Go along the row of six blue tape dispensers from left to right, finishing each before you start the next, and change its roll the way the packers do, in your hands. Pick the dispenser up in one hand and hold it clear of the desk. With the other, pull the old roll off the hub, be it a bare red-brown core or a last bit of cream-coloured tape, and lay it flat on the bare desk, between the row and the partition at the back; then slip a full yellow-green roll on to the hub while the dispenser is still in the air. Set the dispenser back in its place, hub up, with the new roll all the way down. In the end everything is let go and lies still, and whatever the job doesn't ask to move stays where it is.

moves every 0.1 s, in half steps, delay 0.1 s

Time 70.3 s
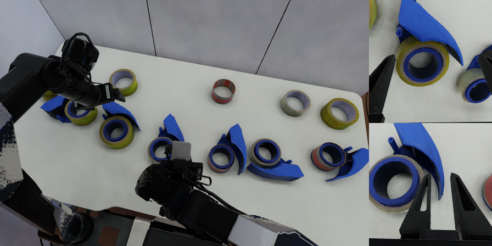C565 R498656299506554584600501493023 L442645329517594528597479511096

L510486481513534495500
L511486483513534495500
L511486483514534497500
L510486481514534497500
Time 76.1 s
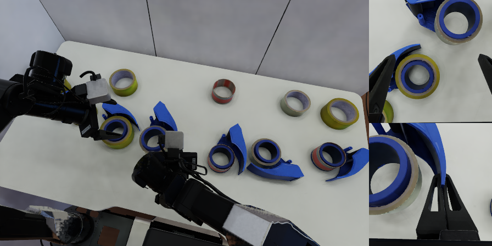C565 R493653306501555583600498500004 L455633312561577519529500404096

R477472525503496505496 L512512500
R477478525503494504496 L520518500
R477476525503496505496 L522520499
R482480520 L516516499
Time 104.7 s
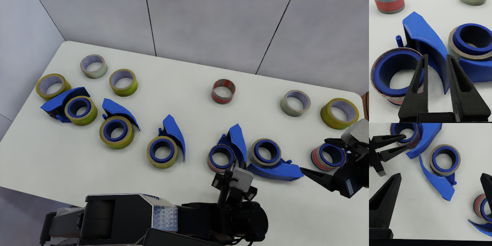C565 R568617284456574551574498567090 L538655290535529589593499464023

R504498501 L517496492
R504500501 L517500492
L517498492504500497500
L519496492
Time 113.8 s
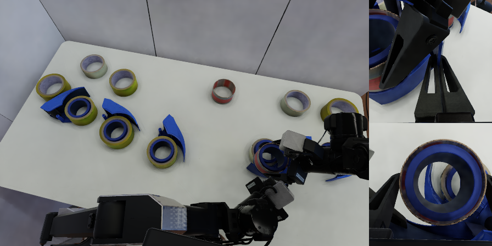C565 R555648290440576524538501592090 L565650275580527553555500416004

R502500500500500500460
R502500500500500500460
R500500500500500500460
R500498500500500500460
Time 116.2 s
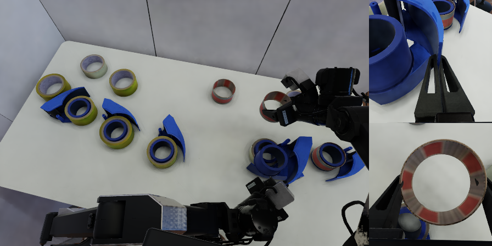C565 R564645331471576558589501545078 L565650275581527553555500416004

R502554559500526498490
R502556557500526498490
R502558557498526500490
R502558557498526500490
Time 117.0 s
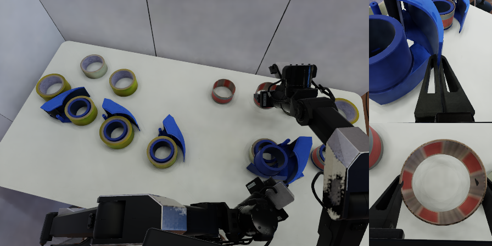C565 R567663351494576565600501509078 L565650275581527553555500416004

R497542505
R498530498
R498514498
R498506498
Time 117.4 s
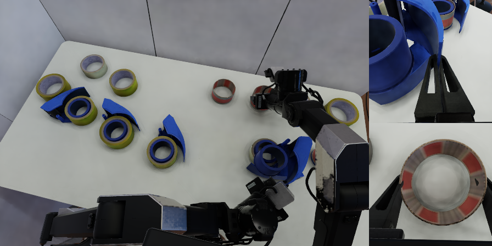C565 R567669351495576564600501507078 L565650275581527553555500416004

R498502500500500498514
R496500501500500498514
R496500501500500500513
hold
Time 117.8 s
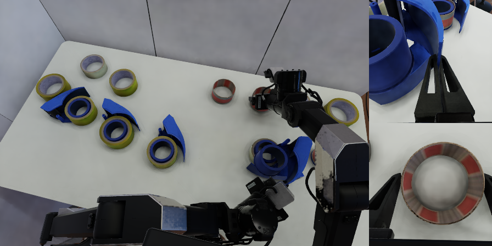C565 R567669351495576564600500507091 L565650275581527553555500416004

hold
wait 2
R500476500
R500452500
R512438500504504499500
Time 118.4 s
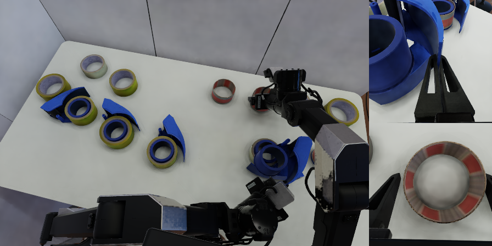C565 R567667351495578563600500507092 L565650275581527553555500416004

R526432499506508501500
R547452492504512499500
R567470488502516500500
R580486483502518500500
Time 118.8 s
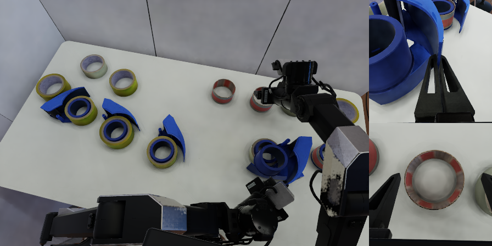C565 R570658350498576565600500503092 L565650275581527553555500416004

R584494481500518500500
R586496480500518500460
R586492480502518500460
R585494478502518500460
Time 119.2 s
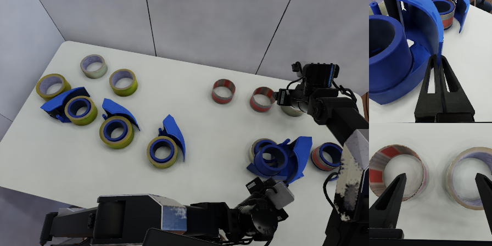C565 R586658347505576565600500492060 L565650275581527553555500416004

R583494479502518500469
R581496479502518500482
R581496479502516502493
R581498479500516502500
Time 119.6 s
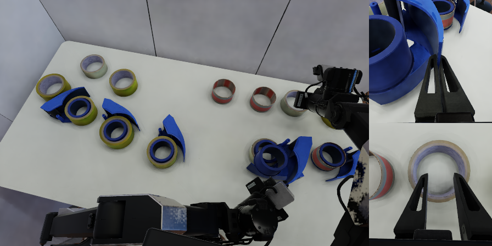C565 R599658343512575564598500482030 L565650275581527553555500416004

R583500479500518500500
R583504479500518500500
R583510479500518500500
R585506478500518500500
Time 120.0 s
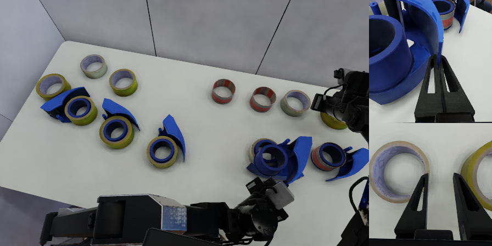C565 R613658340519575563596500471029 L565650275581527553555500416004

R583504479500518500500
R583504479502518500500
R580506481502516500500
R556506484500512500500
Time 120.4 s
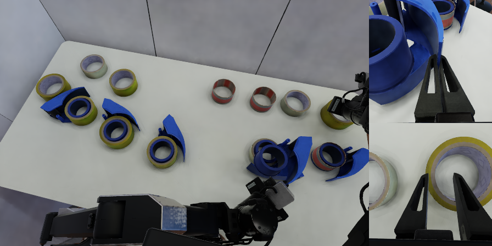C565 R626658337526574562592500462029 L565650275581527553555500416004

R546508486498510500500
R544506487500510500500
R544506487500510502500
R540506486498508502500
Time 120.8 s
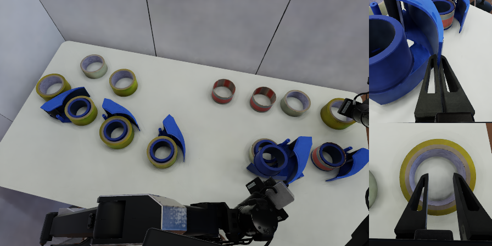C565 R633659335529575560590500457029 L565650275581527553555500416004

R525504491
R521502494500504500500
R519502494
R523502493500504500500
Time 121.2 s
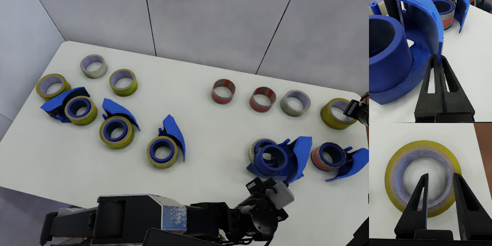C565 R637660334530575559589500454029 L565650275581527553555500416004

R523502493
R523502493500504500500
R523502493500506500500
R515502495
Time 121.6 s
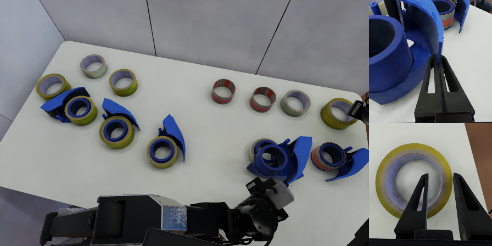C565 R640660334531575558588500452029 L565650275581527553555500416004

R509502496
R505500497
R505500497
R505500497
R505500497
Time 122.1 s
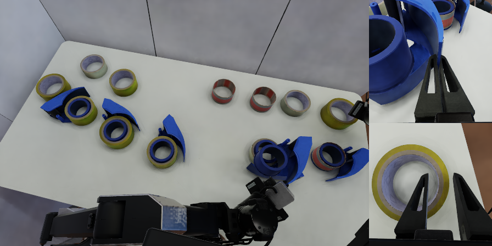C565 R641660333532575558588500452029 L565650275581527553555500416004

hold
hold
hold
hold
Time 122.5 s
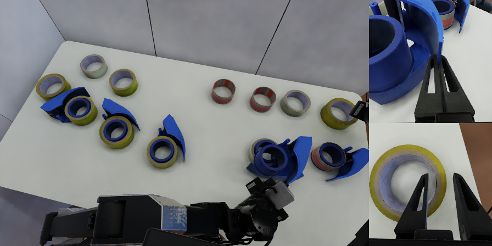C565 R641660333532575558588500452029 L565650275581527553555500416004

R500506498
R501510494
R501524494
R503532493
R501534496
R499532496
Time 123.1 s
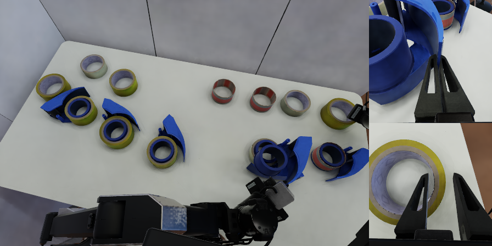C565 R642665332532575558587500451029 L565650275581527553555500416004

R500530498
R500526498
R496518501498498500500
R490512502
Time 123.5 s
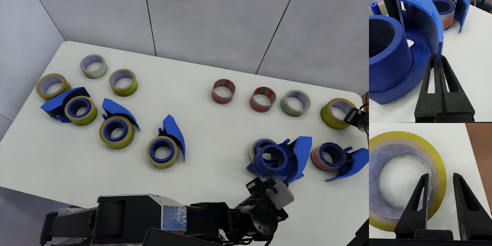C565 R642669332532575558587500451029 L565650275581527553555500416004

R493506504
R494504501
R495502503
R495502503
R495502503500496500471
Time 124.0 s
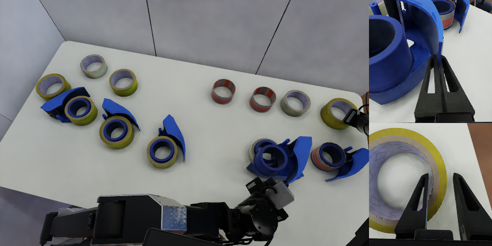C565 R642670332532575558587500451029 L565650275581527553555500416004

R494502501500496500471
R496502501500498500484
R498502498500500500484
R498502500500500500484
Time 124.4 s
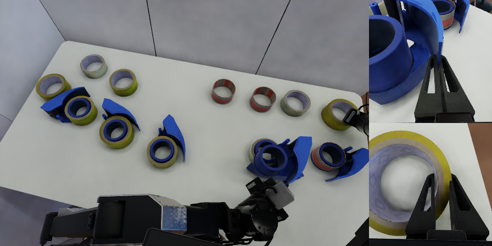C565 R642669332532575558588500452017 L565650275581527553555500416004

R496484501
R496466501
R493448497502492500490
R493432497504488499490
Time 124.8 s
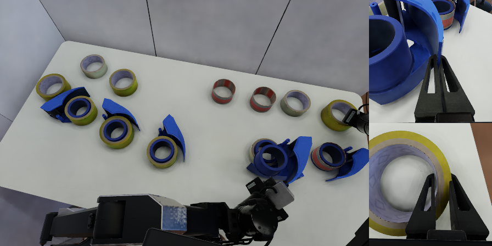C565 R640668331529577556589500454017 L565650275581527553555500416004

R477420497506482499490
R465418497506476499490
R455424491504472499490
R453424489504474499490
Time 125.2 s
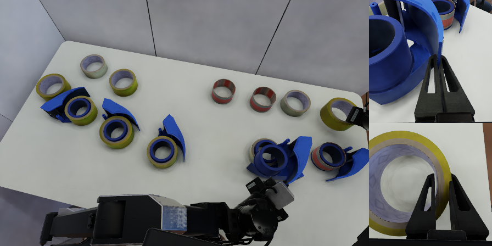C565 R633658329518579559595501469017 L565650275581527553555500416004

R450426488506474501490
R449426490506474501490
R450428488506474499490
R449430488506474499490
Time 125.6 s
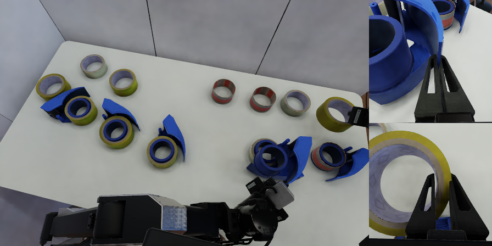C565 R623649326505580560599503487017 L565650275581527553555500416004

R448432486504474499490
R448432486506472499490
R448432486506472499490
R448436484506474499490
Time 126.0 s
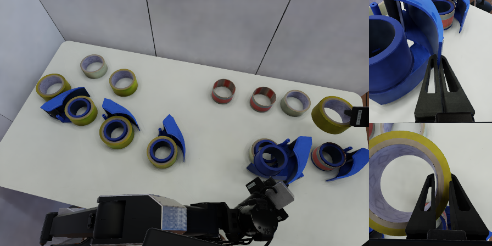C565 R613640322493580559600504507017 L565650275581527553555500416004

R443440483506472499490
R443444481506470499490
R440450478508470498490
R440454476508472498490
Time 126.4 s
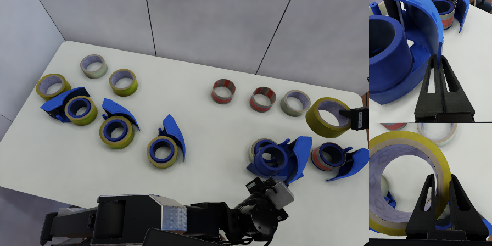C565 R602632318481579558596504527017 L565650275581527553555500416004

R437464470507470496490
R434470469507470496490
R432474467507470496490
R430478466507470496490
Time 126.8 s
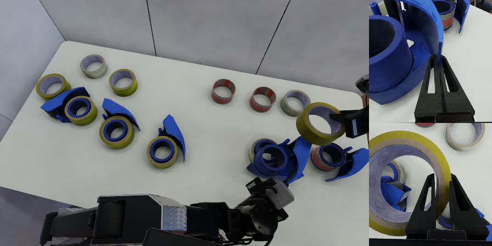C565 R590628312471579554589502546017 L565650275581527553555500416004

R428482468509470494490
R428484468509468494490
R428486470509468492490
R430490470509470492490
